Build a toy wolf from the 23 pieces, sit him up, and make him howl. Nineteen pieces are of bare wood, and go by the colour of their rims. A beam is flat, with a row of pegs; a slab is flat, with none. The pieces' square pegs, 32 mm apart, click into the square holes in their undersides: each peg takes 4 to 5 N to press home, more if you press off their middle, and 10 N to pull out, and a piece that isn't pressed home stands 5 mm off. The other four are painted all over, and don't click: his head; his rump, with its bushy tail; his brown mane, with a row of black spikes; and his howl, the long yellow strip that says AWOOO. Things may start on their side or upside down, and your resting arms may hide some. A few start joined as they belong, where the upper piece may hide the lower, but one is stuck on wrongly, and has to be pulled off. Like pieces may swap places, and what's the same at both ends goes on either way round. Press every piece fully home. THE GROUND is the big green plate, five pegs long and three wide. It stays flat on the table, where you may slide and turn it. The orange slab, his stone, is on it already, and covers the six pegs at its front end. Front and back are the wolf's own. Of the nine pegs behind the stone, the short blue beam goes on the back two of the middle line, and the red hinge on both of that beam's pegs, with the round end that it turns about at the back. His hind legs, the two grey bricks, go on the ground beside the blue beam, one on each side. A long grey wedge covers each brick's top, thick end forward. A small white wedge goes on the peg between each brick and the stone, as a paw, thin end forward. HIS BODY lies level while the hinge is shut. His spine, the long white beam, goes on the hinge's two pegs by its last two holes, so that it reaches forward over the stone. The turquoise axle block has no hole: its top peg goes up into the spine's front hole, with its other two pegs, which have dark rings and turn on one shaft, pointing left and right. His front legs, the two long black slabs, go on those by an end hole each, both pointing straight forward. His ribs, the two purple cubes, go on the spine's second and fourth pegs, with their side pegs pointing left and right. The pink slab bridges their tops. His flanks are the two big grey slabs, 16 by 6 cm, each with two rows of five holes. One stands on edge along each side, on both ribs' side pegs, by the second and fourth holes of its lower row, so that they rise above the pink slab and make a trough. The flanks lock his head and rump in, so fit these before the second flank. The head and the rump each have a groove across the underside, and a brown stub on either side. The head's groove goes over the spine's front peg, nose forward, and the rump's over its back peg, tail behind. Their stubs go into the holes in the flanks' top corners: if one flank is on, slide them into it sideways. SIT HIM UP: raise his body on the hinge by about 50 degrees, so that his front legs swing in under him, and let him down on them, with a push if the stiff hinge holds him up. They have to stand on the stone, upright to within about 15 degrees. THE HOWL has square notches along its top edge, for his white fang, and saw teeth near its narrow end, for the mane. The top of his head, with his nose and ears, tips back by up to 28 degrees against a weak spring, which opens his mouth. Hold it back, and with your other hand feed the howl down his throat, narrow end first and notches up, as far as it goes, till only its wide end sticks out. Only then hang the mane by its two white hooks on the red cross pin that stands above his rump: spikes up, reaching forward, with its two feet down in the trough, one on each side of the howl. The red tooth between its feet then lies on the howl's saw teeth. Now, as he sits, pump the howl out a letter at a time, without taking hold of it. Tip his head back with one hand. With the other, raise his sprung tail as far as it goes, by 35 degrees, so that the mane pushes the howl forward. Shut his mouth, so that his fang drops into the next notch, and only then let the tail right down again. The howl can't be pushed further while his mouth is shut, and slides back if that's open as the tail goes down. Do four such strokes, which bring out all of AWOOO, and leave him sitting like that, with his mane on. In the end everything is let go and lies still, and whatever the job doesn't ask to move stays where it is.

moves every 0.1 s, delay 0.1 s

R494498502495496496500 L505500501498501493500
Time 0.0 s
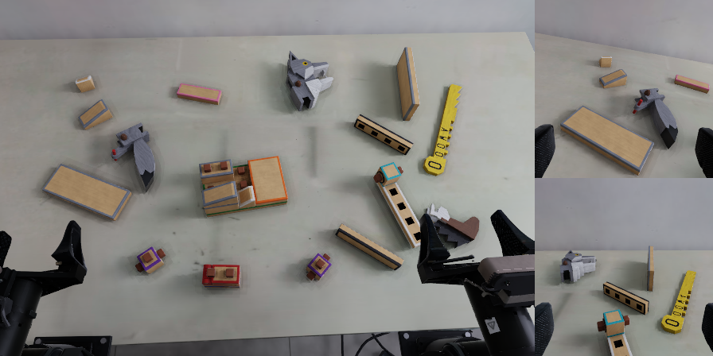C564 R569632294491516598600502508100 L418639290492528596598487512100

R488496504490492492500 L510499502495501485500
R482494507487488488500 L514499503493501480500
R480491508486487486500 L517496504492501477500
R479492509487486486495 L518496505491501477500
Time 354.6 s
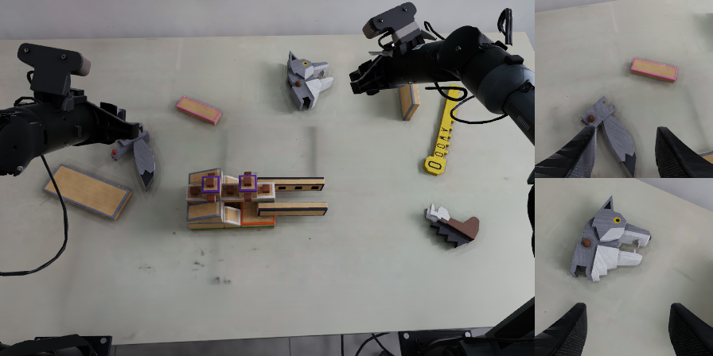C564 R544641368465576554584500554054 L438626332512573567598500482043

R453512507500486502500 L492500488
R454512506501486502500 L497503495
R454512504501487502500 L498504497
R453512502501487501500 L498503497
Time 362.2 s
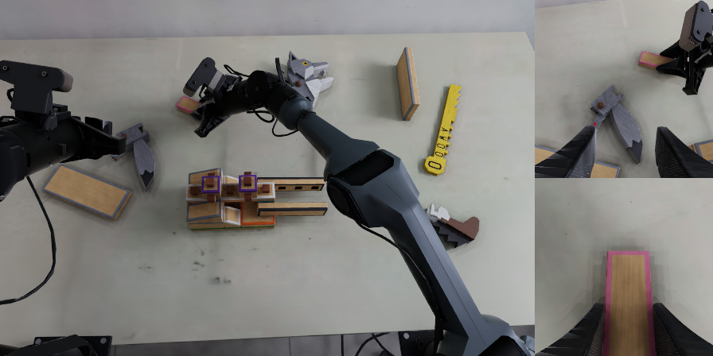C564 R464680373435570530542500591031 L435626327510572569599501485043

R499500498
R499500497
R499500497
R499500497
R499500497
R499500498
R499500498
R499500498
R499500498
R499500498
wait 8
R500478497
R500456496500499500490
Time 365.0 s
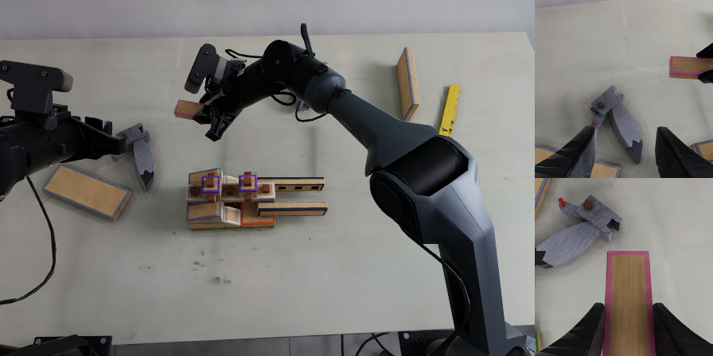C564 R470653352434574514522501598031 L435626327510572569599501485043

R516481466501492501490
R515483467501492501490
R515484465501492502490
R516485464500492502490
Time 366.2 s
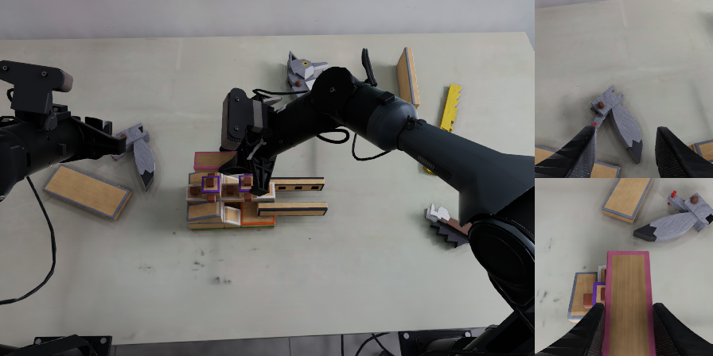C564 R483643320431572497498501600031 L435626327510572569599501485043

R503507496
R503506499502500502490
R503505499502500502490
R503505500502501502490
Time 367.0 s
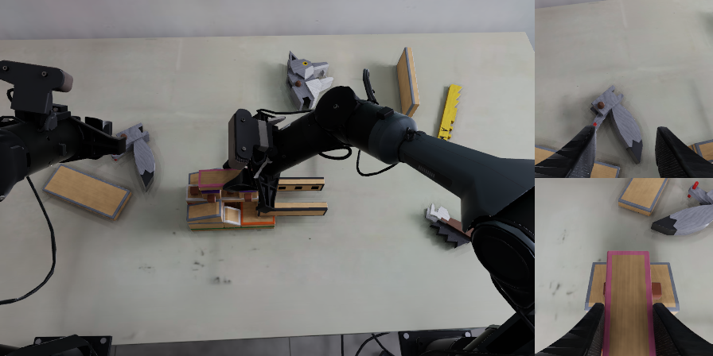C564 R484648316430571494495503600031 L435626327510572569599501485043

R502498505
R502498504
R501498504
R501499504
R502499504
R502499504
R501499504
R501499504
R502499504
R502499504
R501499504
R501499504
R502499504
R502499504
R502499504
R501499504
R502499504
R501499504
R501499504
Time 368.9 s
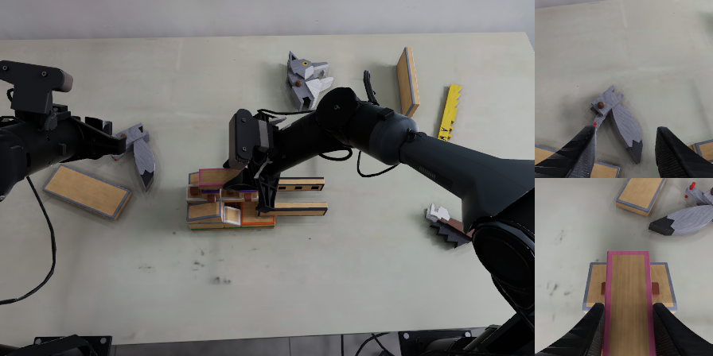C564 R484648316430571495495502600031 L435626327510572569599501485043

R502499503
R501499503
R501499503
R502501504502501501490
R502503504502500502490
R502503504
R501503504
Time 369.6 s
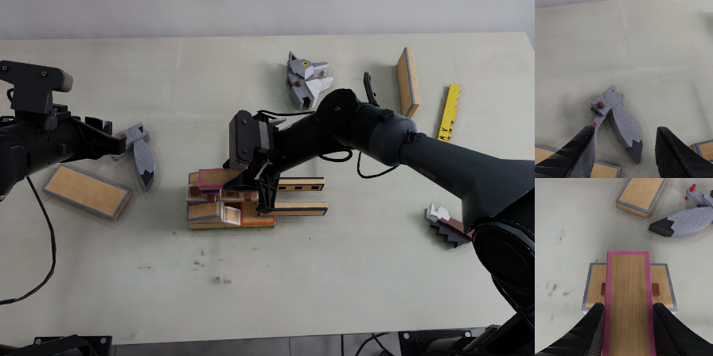C564 R484648316429570495494500600031 L435626327510572569599501485043

R502505504
R502506504
R502507503
R501508502
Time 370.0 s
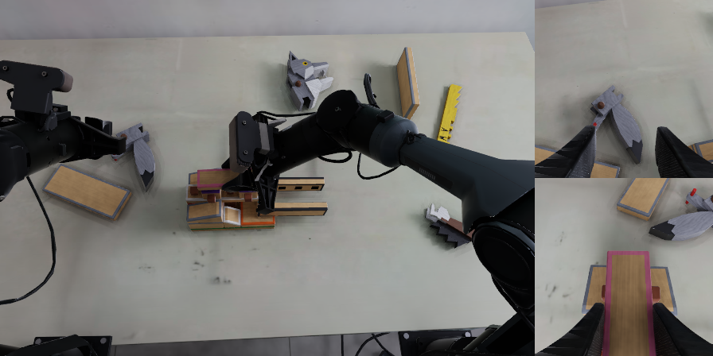C564 R484648316428570496493499600031 L435626327510572569599501485043

R501508502
R501508503
R502507503
R502507503
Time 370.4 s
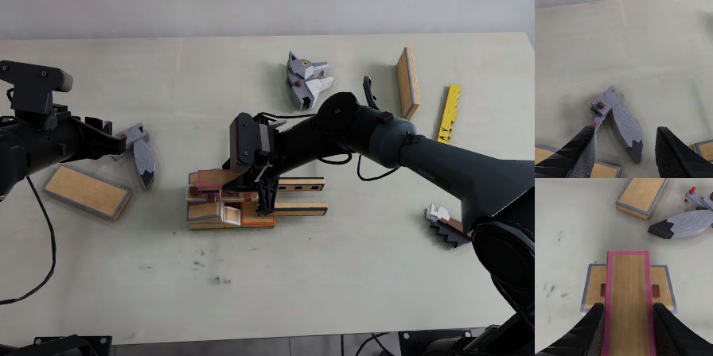C564 R484649316428569496494499600031 L435626327510572569599501485043

R502506503
R502506503
R502505503
R502505503
R502505503
R502505503
R502505503
R501505502
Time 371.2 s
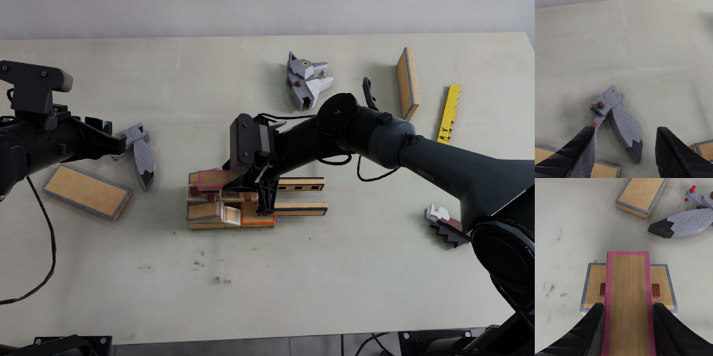C564 R484649316428569496494499600031 L435626327510572569599501485043

R501504501
R501504501
R501504500
R501504500
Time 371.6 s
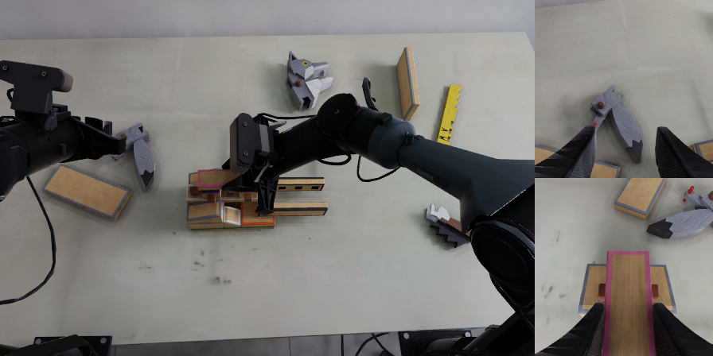C564 R484649316428569497495499600031 L435626327510572569599501485043

R501504500
R501504500
R502504500
R501504500
R501503500
R501503500
R501503500
R501503500
R501503500
R501503500
R501503500
R501498500
R501494500500500500490
R503492503
R505491505500501499490
R506492506
R505493505
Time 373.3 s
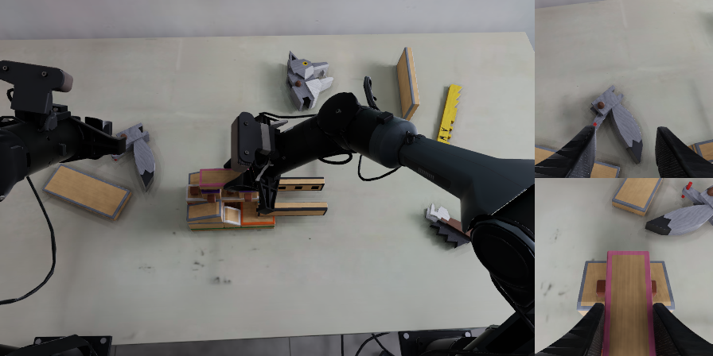C564 R485649317429570497496500600031 L435626327510572569599501485043

R502494503
R500496501
R499498500
R499499500
R499500500
R499502500
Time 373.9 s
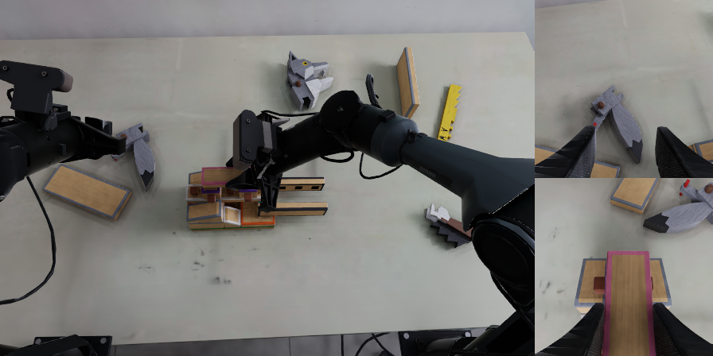C564 R485649317429570497496500600031 L435626327510572569599501485043

R499503500
R500504500
R500504499
R500504499
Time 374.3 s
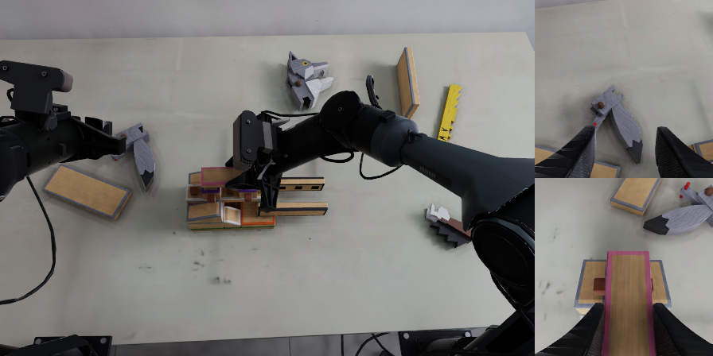C564 R485649317428569497496499600031 L435626327510572569599501485043

R500504499
R500504500
R500504500
R500504499
R500504500
R500504500
R501499501
R502495502500500500490
R500495499
R498495499
R498496498
R498496498501499499490
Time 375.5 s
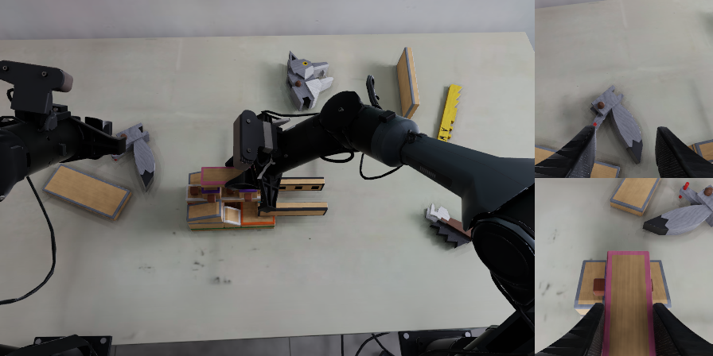C564 R485649318428569497497500600031 L435626327510572569599501485043

R498497498
R498497498
R498497498
R498497498
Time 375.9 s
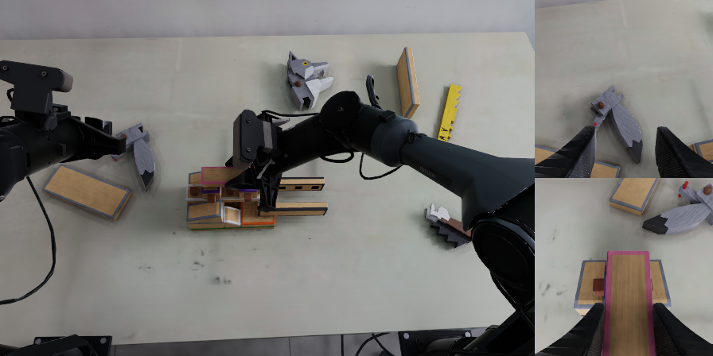C564 R485649318428570497497500600031 L435626327510572569599501485043

R498497498
R498497498
R498497498
R498497498
R498497498
R498497498
R498497498
R499497498
R499497499
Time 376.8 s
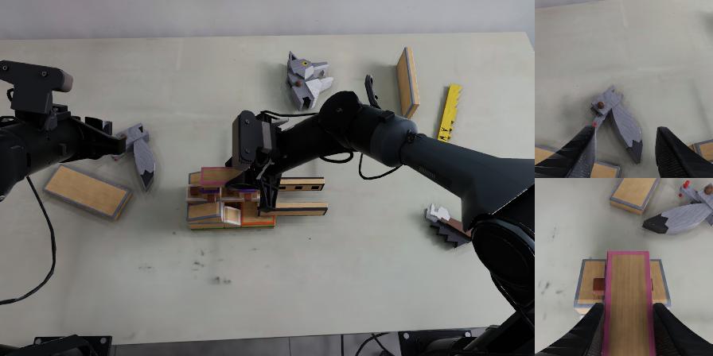C564 R485649318429570498496499600031 L435626327510572569599501485043

R499498499
R499498499
R499497499
R499498499
R499498499
R499498499
R499497499
R499498499
R499498499
R499498499
R499498499
R499498499
R499498499
R499498499
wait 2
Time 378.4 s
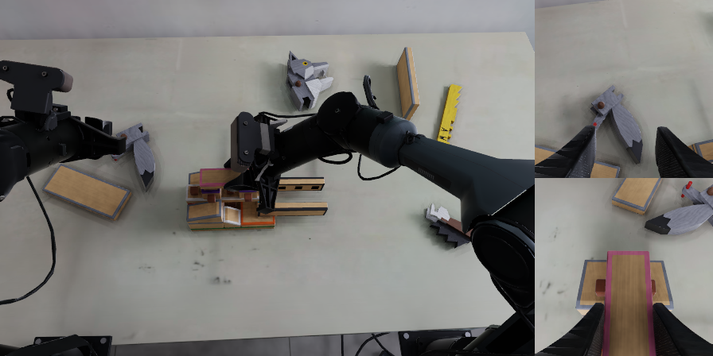C564 R485649317429571497495499600031 L435626327510572569599501485043

R501498502
R501498502
R501499502
R501500502
R501500502
R501501502
R501502502
R501503502
R501504502
R501505502
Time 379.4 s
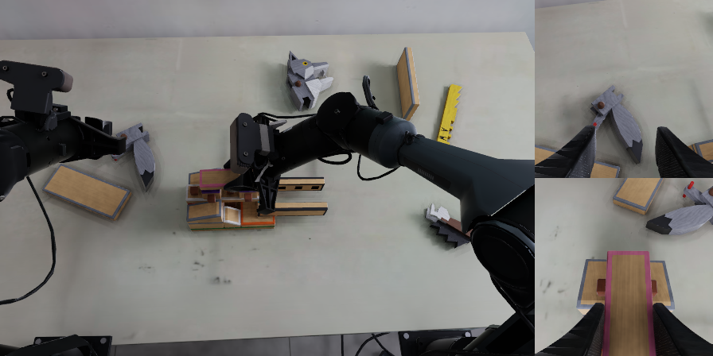C564 R485649317429571497494498600031 L435626327510572569599501485043

R501504502
R501504502
R501504502
R501504502
R501504502
R501504502
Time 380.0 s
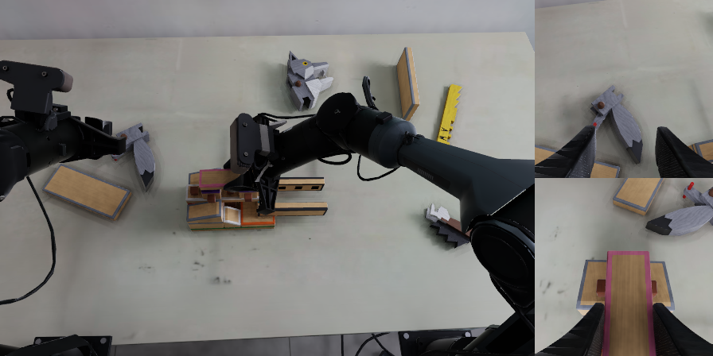C564 R484649317429570497494499600031 L435626327510572569599501485043

R501504501
hold
hold
hold
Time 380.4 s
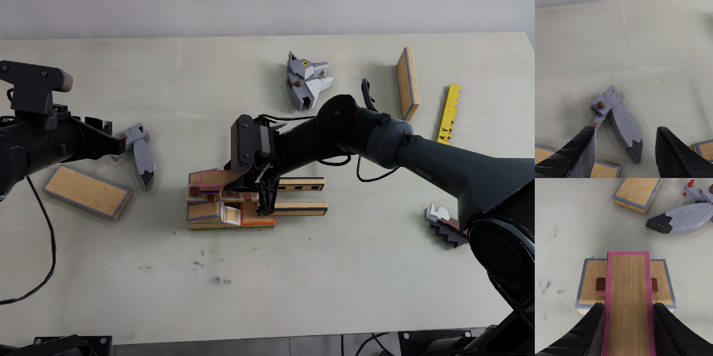C564 R485651317429570497495499600031 L435626327510572569599501485043

R502503500500500499490
R503507499
R504510497499499498490
R505513495498499497490
R506516495497499496490
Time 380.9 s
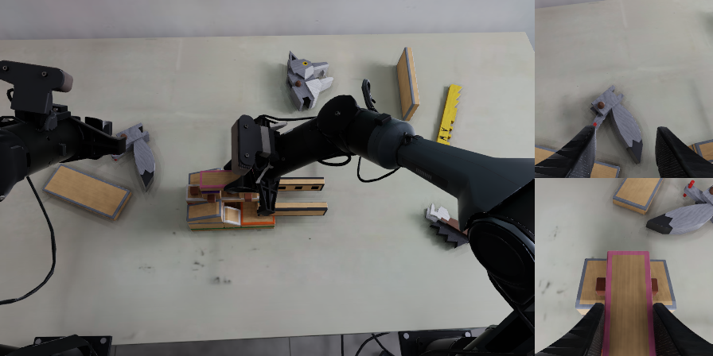C564 R485651317428570497495499600031 L435626327510572569599501485043

R507519494497499495490
R508522494497499494490
R509525493496499494490
R510528492496499493490
R511531492495499493490
R512533491495499492490
R513535490495499491490
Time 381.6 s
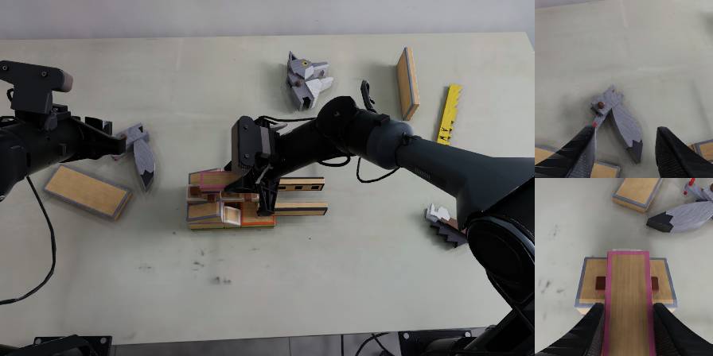C564 R485652317429570497495500600031 L435626327510572569599501485043

R513535490495499491490
R514538489495499490490
R515541488494499490490
R517544487494499489490
R518547487494499488490
R519550485493498487490
R520553484493498487490
R521555484493499486490
R522557482492498486490
R524559481492498485490
R500500500500500500490
hold
R503511498498500498490
R504513496498499497490
R502506497498499497490
R500499499498499497490
R500500499498500497490
R500500499498500497490
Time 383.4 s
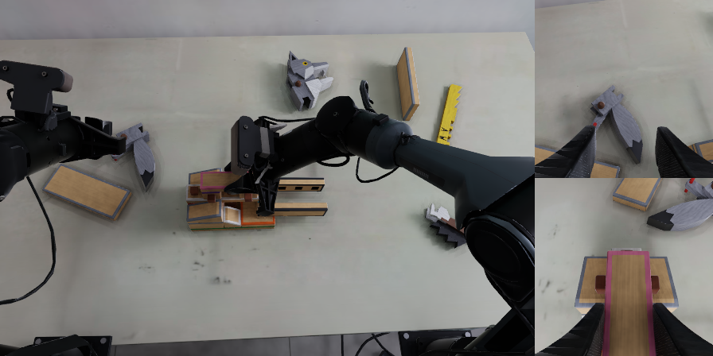C564 R484652317429571496495501600031 L435626327510572569599501485043

hold
hold
R501502499
R501502499
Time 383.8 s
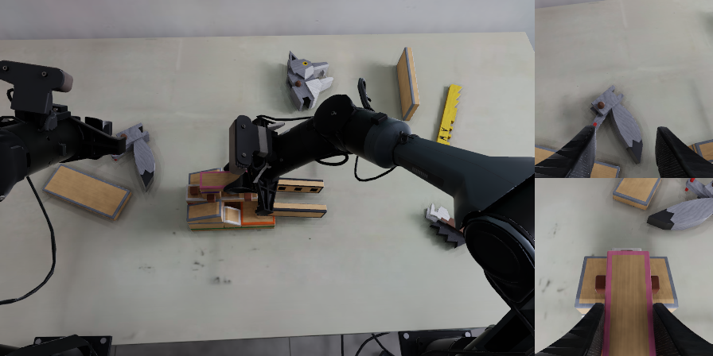C564 R484652317430571496495501600031 L435626327510572569599501485043

hold
R501502499
R501502499
hold
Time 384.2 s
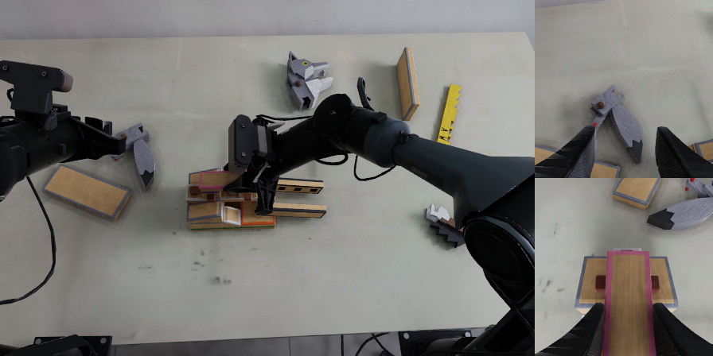C564 R484652317430572496495501600031 L435626327510572569599501485043

R501502499
hold
hold
hold
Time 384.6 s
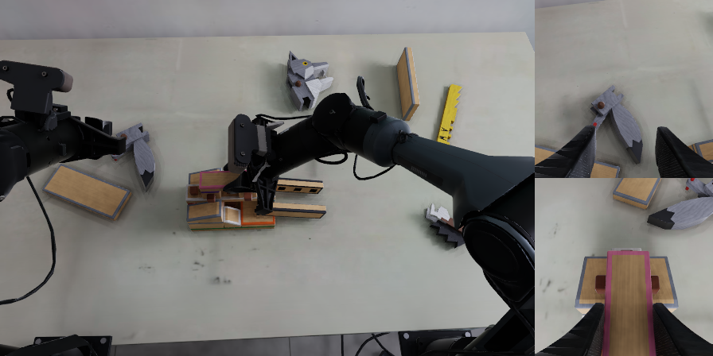C564 R484651317430572496495501600031 L435626327510572569599501485043

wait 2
R501501499500500500514
R500501499500500500509
R500501499500500500506
R500497500
R499494501
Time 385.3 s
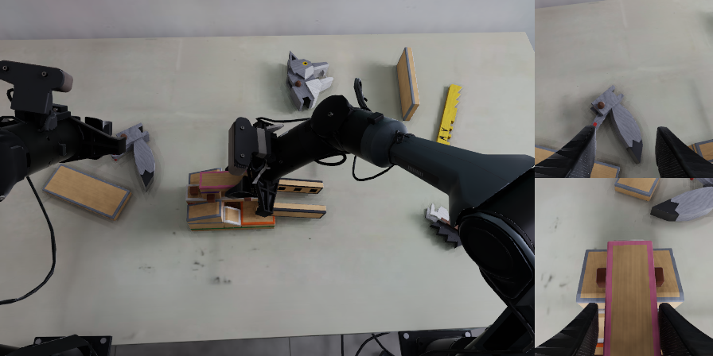C564 R485654316432573494496504600039 L435626327510572569599501485043

R499493501
R505488502
R510483503
R514478502502499502500
R515474502503499502500
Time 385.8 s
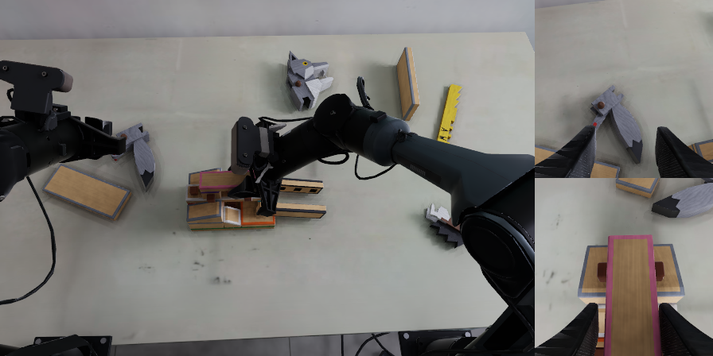C564 R487653316432573494496505600039 L435626327510572569599501485043

R510477501503499502500
R505483501503499502500
R501487501504499503500
R500487501504500503500
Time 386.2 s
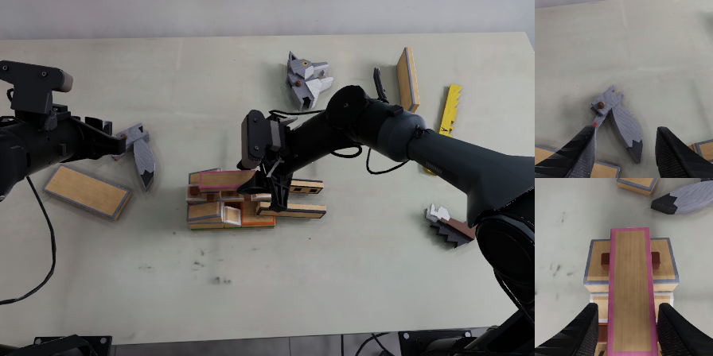C564 R490650317433574493496506600039 L435626327510572569599501485043

R499487502504500503500
R499487502504500503500
R499487503504499503500
R499487503504499503500
R499487502504499503500
R498487503504499503500
R498487503504499503500
R498487502504500503500
R498487503504499503500
R498487503504499503500
R498487503505499503500
R498487503505499503500
R498487503504499503500
R498487503504500503500
R498487503504500503500
R498488503504499503500
R498487503505499503500
R498487503505499503500
R498487503504499503500
R498487503504500503500
R498487503504500503500
R511481507504502501500 L504514501494497500500
R524475512503505500500 L509527503488494499500
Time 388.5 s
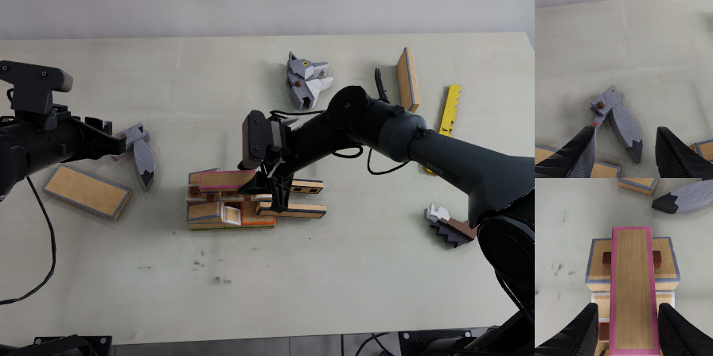C564 R491650316433574493496506600039 L435626327510572568599501485043

R523475512503505500500 L509526503488494499500
R525484517501509498500 L509531503487491501506
R526492522500514496500 L509535504487489502506
R519493519501511497500 L507528504490491502500
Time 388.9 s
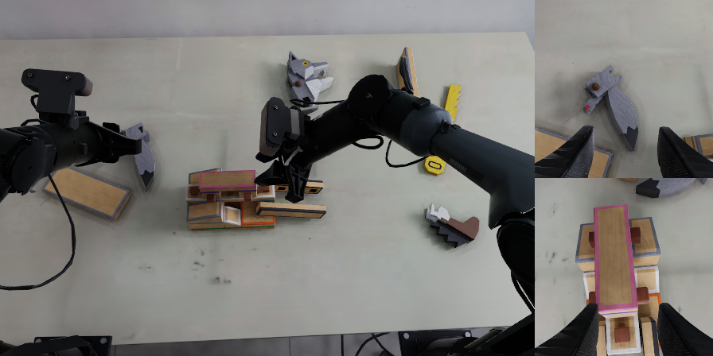C564 R499648320436577497505509599039 L438635327505581559600499493047

R521493522502513497500 L506530504490489504508
R524494527503515496500 L507534505490487506508
R518492524504513498500 L506527504492489504500
R522492526504515497500 L505529505494487507500
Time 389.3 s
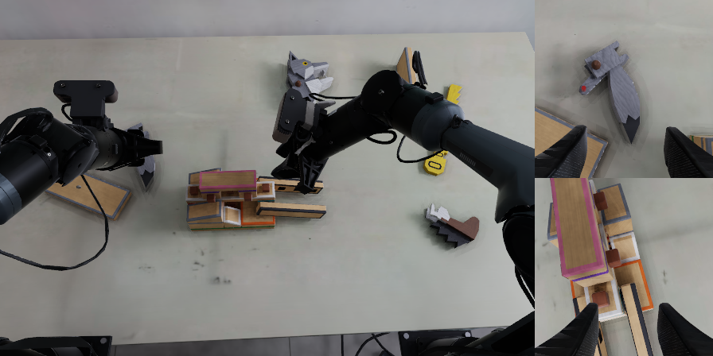C564 R507650325442581501521514597039 L440645328494587550600503506055

R526493529503516497500 L507533507495486509500
R532495532503520496500 L509539510499483512500
R534495534503521495500 L509541512502482513500
R523492526504515497500 L506528510503487510500
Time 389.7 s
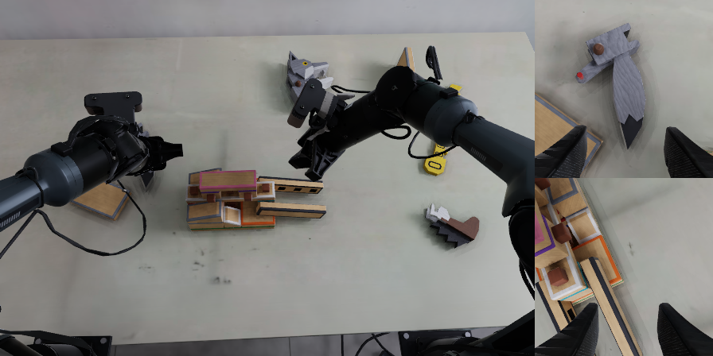C564 R516652331448585509540514591039 L443656330478587544597514521055

R521492524505513498500 L498526513503492507500
R522492524505513498500 L492528517503495505500
R522492525505514498500 L491530518503496504500
R528493527505517497500 L496521514502498502500
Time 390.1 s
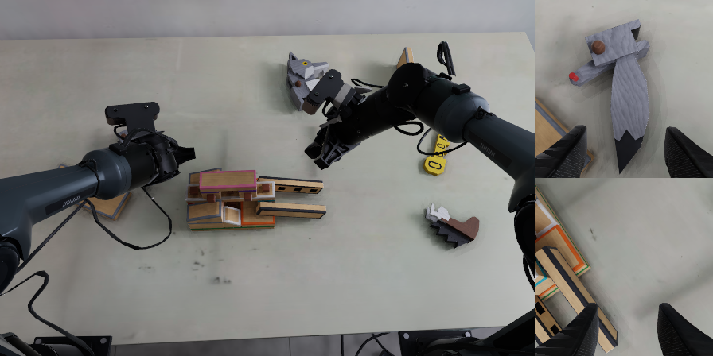C564 R523654336455588516555513582039 L442666334466583544593521531055

R533494530505519497500 L499510509
R524492525505514498500 L500503505
R526492525506514498500 L500502503
R531492526506517498500 L500503503
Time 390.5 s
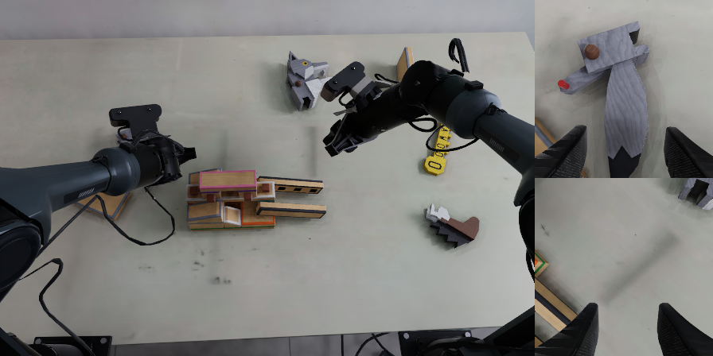C564 R533655342463590522570511570039 L441669336465583545592521532055

R524491522506513499500 L500503503
R528491523506515498500 L500503502
R532491525507516498500 L500502502
R525490522507513499500 L500502502
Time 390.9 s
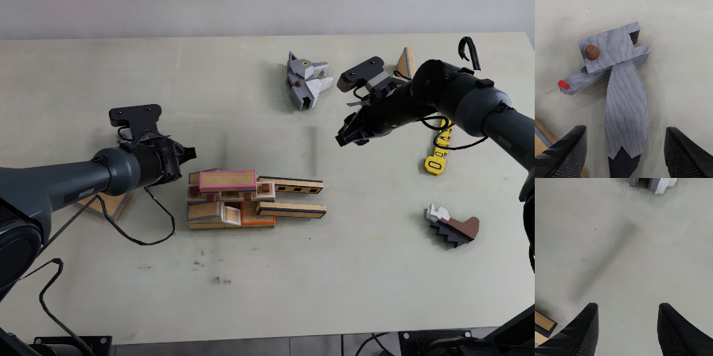C564 R541656346470591528581509557039 L441669336465583545592521532055

R529489523507514499500 L500503502
R533489524507516498500 L500503502
R525488521507513499500 L500502502
R529488521508514499500 L500502502
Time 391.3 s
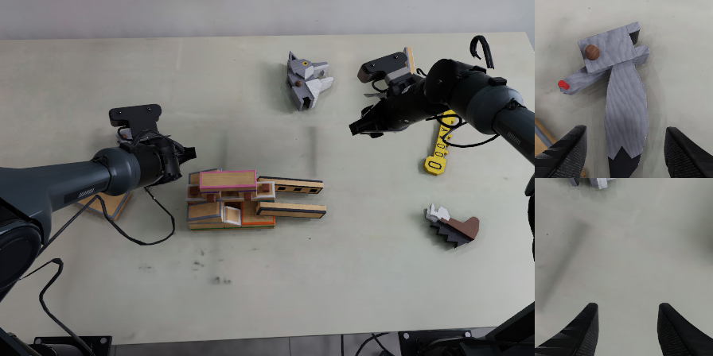C564 R551657350478592533591507542039 L441669336465583545592521532055

R534488522509516499500 L500502502
R527487520508513499500 L500503502
R531488520508514499500 L500503502
R535488520508516499500 L500503502
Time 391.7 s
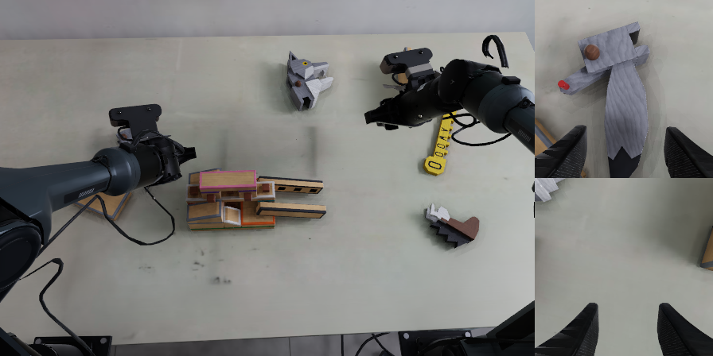C564 R560658354486591538597504526039 L441669336465583545592521532055

R528487519509513499500 L500502502
R529486519509513499500 L500503502
R529486519509512499500 L500502502
R529486518509512499500 L500502502
